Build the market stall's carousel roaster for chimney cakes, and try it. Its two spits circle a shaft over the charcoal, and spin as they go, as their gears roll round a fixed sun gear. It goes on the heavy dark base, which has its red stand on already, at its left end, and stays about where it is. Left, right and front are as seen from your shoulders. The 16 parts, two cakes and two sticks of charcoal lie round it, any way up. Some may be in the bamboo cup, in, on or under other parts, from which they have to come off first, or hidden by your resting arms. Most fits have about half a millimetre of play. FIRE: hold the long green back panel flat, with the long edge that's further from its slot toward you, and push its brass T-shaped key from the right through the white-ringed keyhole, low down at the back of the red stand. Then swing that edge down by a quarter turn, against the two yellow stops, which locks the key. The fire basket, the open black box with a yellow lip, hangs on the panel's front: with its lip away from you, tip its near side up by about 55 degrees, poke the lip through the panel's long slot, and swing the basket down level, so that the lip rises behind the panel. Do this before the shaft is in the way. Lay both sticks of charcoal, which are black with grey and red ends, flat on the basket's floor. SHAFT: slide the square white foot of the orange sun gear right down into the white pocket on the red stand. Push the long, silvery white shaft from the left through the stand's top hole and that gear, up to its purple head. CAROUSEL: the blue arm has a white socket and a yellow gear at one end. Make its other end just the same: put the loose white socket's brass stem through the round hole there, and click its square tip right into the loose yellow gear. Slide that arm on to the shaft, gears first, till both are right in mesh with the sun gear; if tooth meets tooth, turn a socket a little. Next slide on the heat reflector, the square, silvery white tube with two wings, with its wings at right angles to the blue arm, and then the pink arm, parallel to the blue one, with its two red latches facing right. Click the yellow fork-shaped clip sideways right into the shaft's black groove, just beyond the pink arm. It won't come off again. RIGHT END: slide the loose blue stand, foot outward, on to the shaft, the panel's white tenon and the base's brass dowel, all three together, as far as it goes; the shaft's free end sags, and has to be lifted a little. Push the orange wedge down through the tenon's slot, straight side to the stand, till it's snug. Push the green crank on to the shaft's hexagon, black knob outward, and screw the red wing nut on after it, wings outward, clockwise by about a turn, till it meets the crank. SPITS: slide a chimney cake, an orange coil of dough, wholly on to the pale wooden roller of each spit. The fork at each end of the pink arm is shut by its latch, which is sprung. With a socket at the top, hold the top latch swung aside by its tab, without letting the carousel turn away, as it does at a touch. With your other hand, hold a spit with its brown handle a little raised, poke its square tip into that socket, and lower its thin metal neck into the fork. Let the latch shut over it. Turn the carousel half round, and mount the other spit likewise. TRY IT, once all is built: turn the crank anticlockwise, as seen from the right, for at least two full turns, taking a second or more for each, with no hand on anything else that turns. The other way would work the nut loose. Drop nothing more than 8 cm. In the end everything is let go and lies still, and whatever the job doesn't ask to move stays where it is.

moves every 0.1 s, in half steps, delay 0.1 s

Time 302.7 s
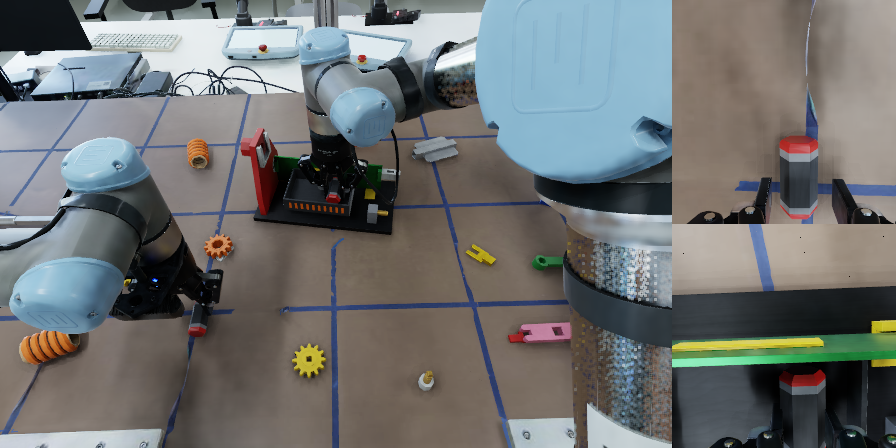C550 R496645390502600502599498484029 L438647325500600500400500496044

L500536500
L500524500
L500512500500500500460
L500506500500500500460
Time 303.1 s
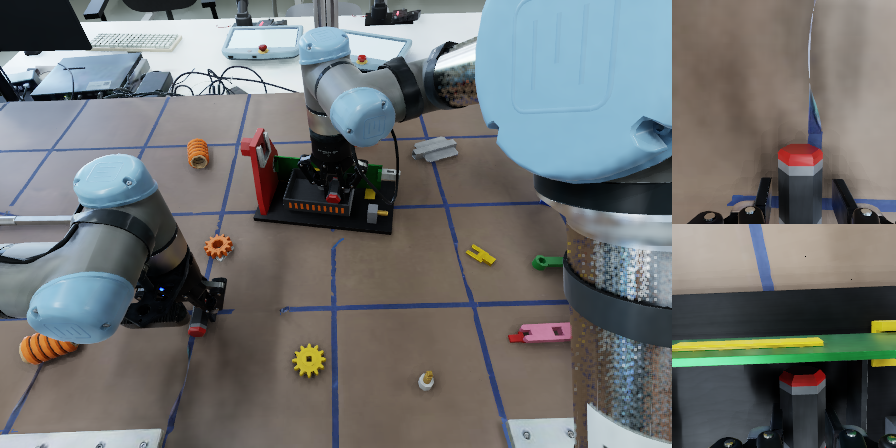C550 R496645390502600502599498484029 L438652325500600500400500496044

L500502500500500500460
hold
L500500500500500500468
L500500500500500500471
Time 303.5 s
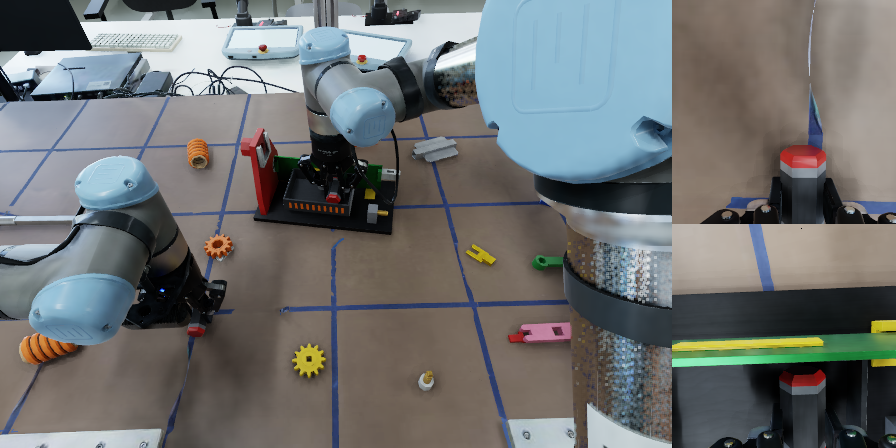C550 R496645390502600502599498484029 L438653325500600500400500496029

L500500500500500500471
L500500500500500500471
R500500500500500500514
R500500500500500500510
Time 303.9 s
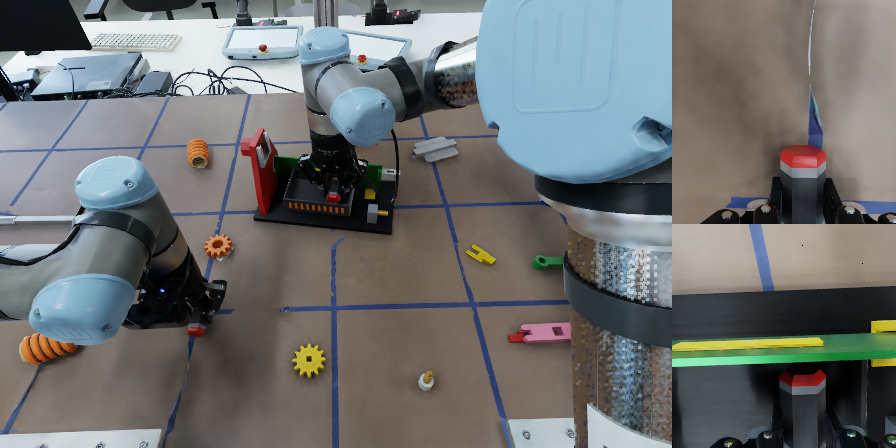C550 R496645390502600502599498484029 L438653325500600500400500496029

R500500500500500500510
R500500500500500500510
R500500500500500500507 L500482500
L500464500
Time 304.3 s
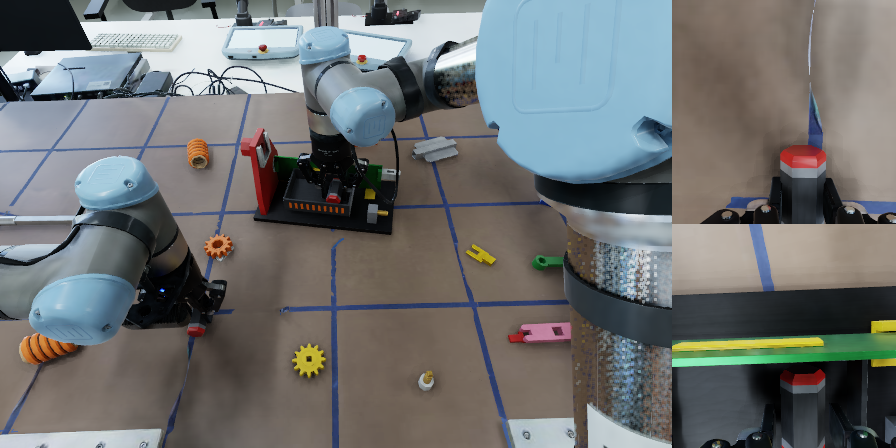C550 R496645390502600502599498484040 L438653325500600500400500496029

R498480500 L502436504
R498462500 L506414512
R500434496 L518404534
R502414494500502498500 L532398554502502500490
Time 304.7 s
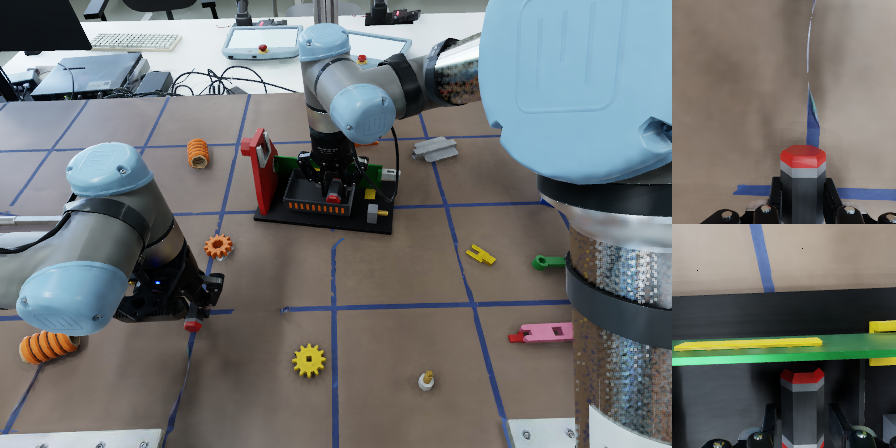C550 R496643390502600502599498484039 L438647325500600500400500496029

R524410480502510494500 L549390586
R546414468504518490500 L563382613502504500490
R586422447508534482500 L575376633502506500490
R621428427510548474500 L581372645500506500490
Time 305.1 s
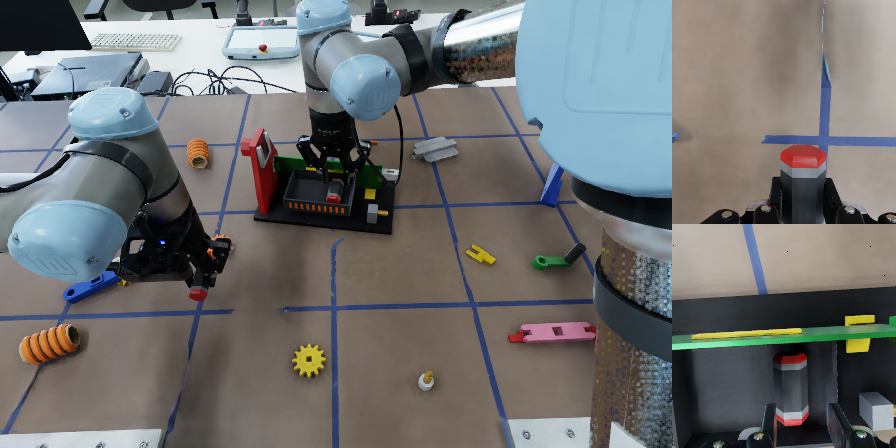C550 R498632388504600503598497480039 L443634335500600500400500496029

R651430409514560468500 L589376653500508500490
R671430397516566464500 L595382657500508500490
R681430389516570460500 L599402659500510500490
R687430385516574460500 L603420659500510500490
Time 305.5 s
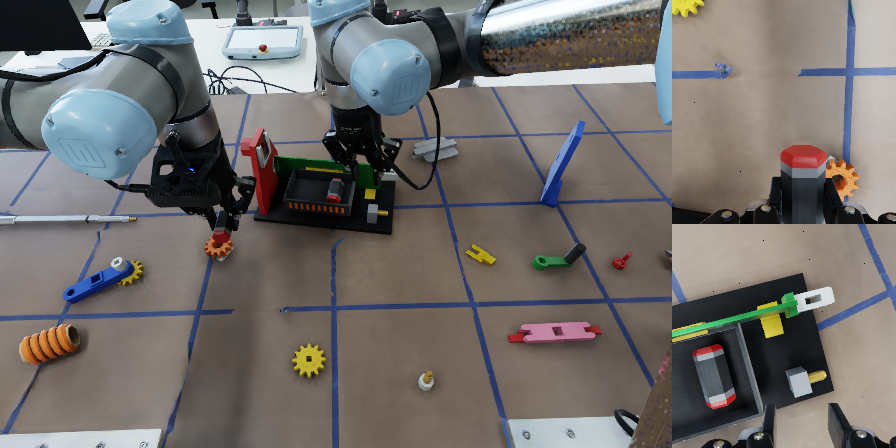C550 R517622377519598506588485455039 L454618355500600500400500500029

R691430384516574458500 L609446663500512500490
R691430384516574458500 L613468667502514500490
R681432389516572460500 L615482663502514498490
R673436395516568462500 L613492659502514498490
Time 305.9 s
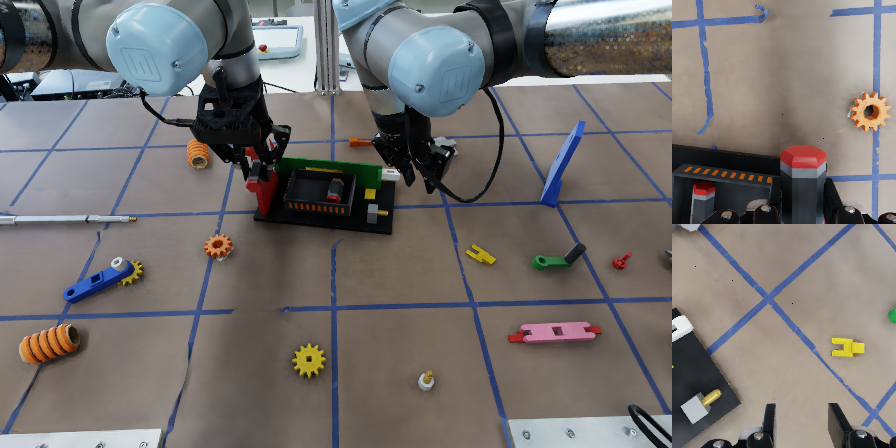C550 R537614365535593505570477432039 L466612372500600501400500504029

R647446409514558468500 L601506639502512498490
R625454423510548474500 L589516621500512498490
R596464439508538480500 L569538589500512500490
R576472451506530484500 L553556564500510500490
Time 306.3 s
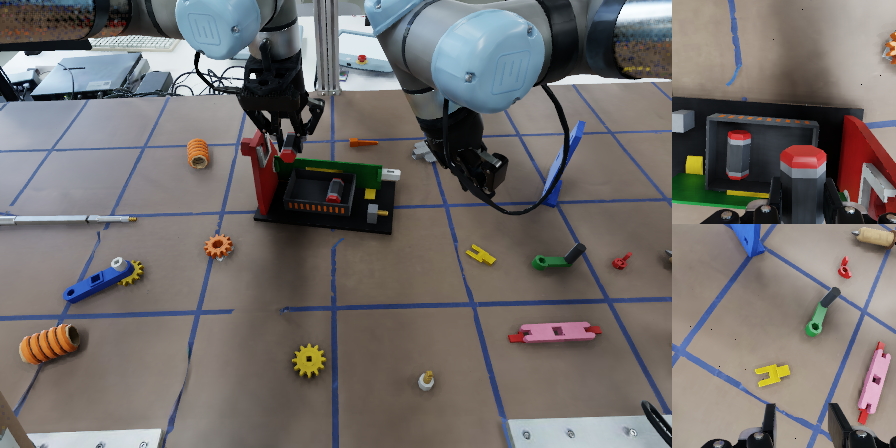C550 R555607354548588499547474416039 L478613390501600501400501510029

R552482466504520488500 L534592532500510500490
R532490478502512492500 L520620508502510500490
R518496486500506496500 L510636494502510500490
R510500492 L504646484500508500490
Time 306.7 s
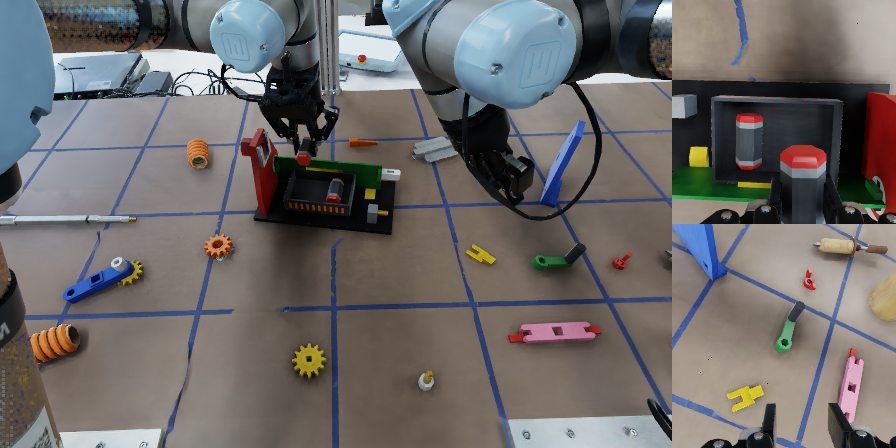C550 R562604349553585496537473411039 L483624395501600502401501514029

R506502496 L502628486500506500490
R504502498 L500610490
L500586492
L500566496
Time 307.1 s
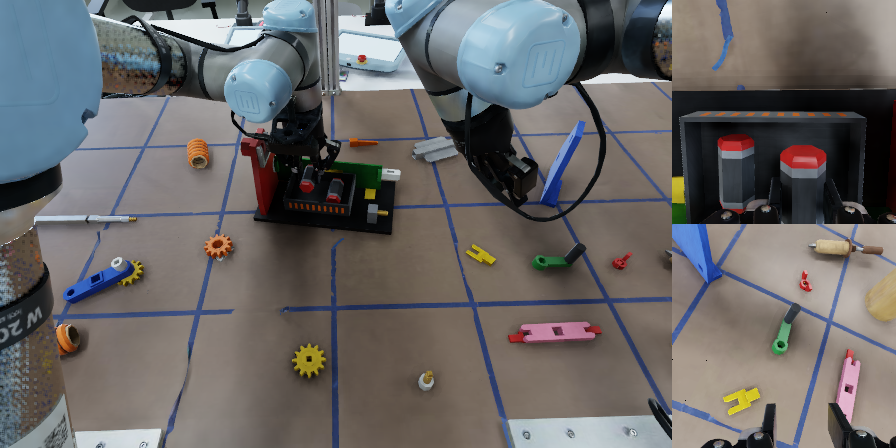C550 R563604349553585496536473411039 L483638394501600502401501516029

L500542496
L502526498
L502514498
L502506500
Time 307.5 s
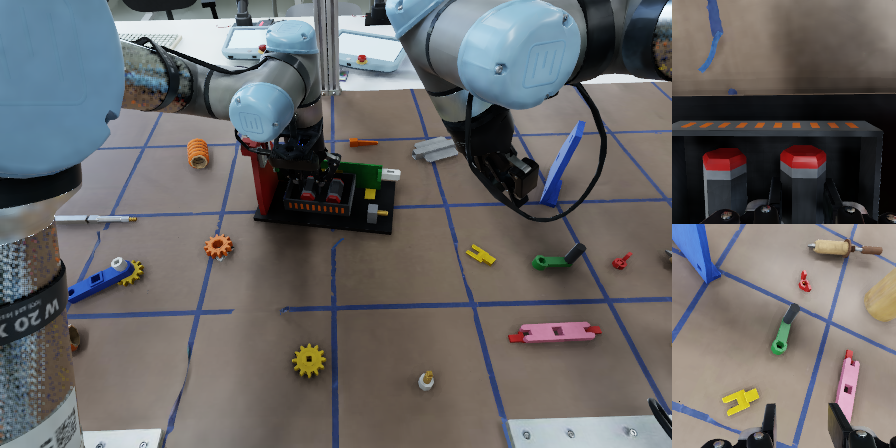C550 R563604349553585496536473411039 L483644393501600502401501517029

hold
hold
hold
hold
L500500500500500500514
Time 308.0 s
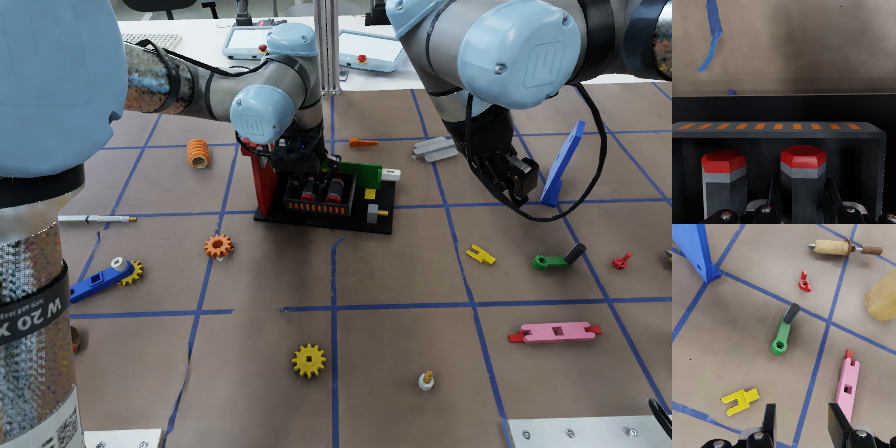C550 R563604349553585496536473411039 L483645393501600502401501517029

L500500500500500500510
L500500500500500500510
L500498500500500500510
L500500500500500500508
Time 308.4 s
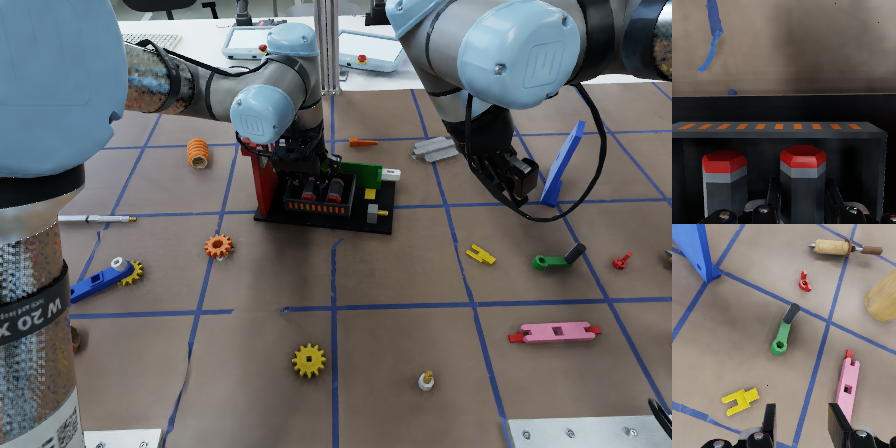C550 R563604349553585496536473411039 L483645393501600502401501517036

hold
L500478500
L498458498
R490506492498508504500 L498412498
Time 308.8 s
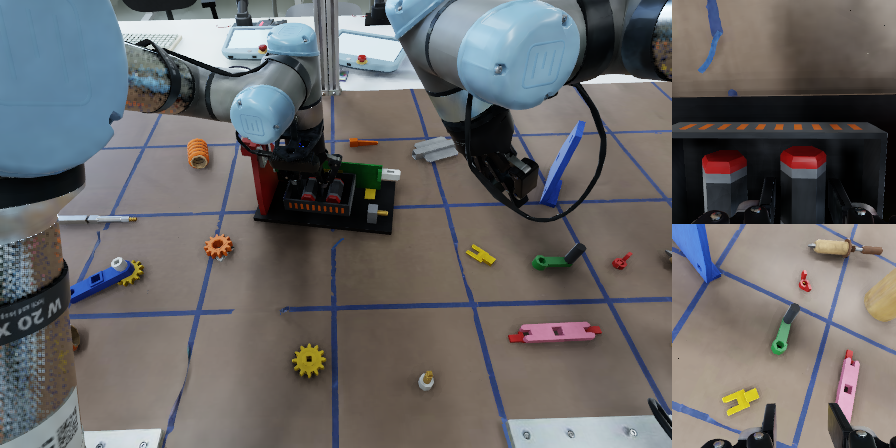C550 R563604349553585496536473411039 L483645393501600501401501517039

R482514484496514508500 L498370498
R462532464492532516500 L496340498
R444546446486546524500 L494322496500498498500
R423564425482562524500 L482328490496490494534
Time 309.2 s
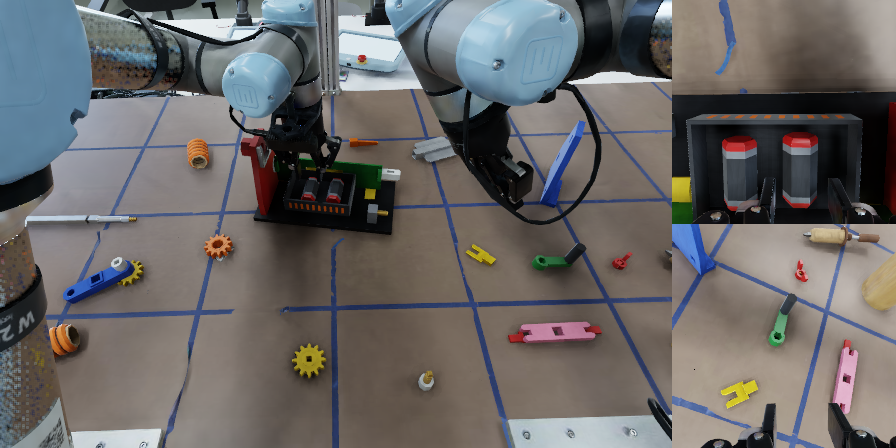C550 R561606347550586491532473409039 L483632393501600501401501517039

R407576409478574522500 L470338486494482490534
R399582399478580508500 L446360476486466482534
R395586393478584494500 L426376465480454476534
R393592387482582472500 L398402453470436470521
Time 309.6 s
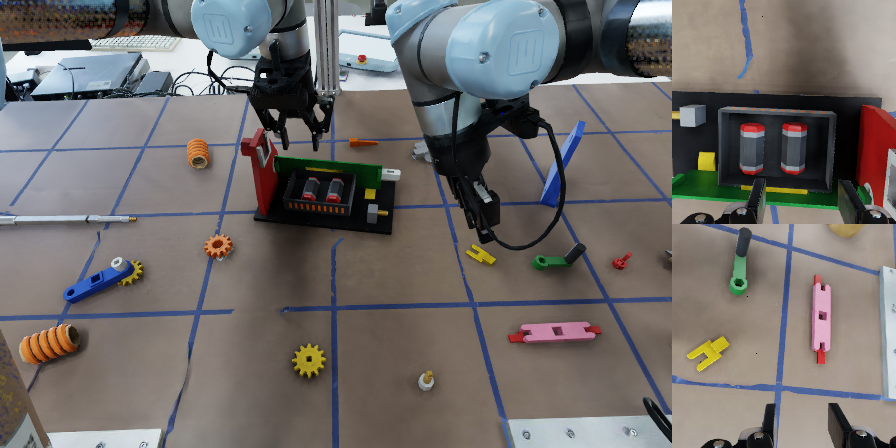C550 R550615337537589472508467406039 L480613391505600498401505510060

R391594383486578452500 L378422443462422464506
R393598381497568432500 L363448435452414462500
R395598379505560418500 L353468429444408462500
R405592387513548414500 L357482431442412466500
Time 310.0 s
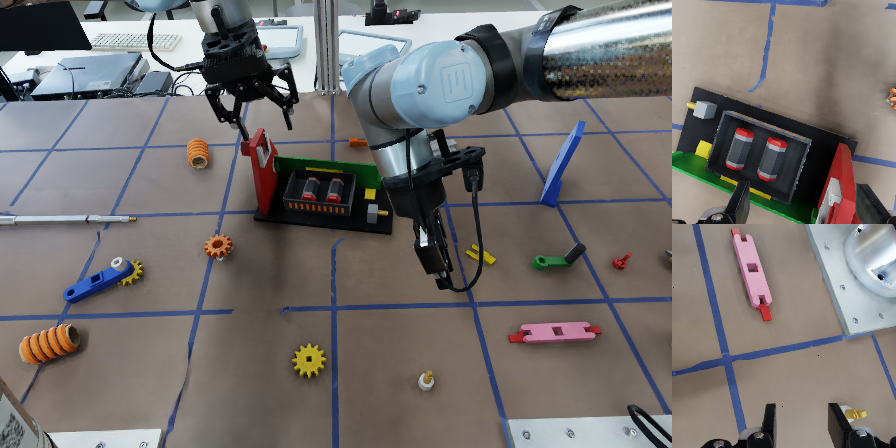C550 R537626324539580455472463411039 L466603385521597487404518479073

R413586395519538414500 L363490435440416470500
R429572411519528424500 L378510441444426474500
R441560426519522434500 L390530447448434478500
R454546444516516450500 L400572451450442482500
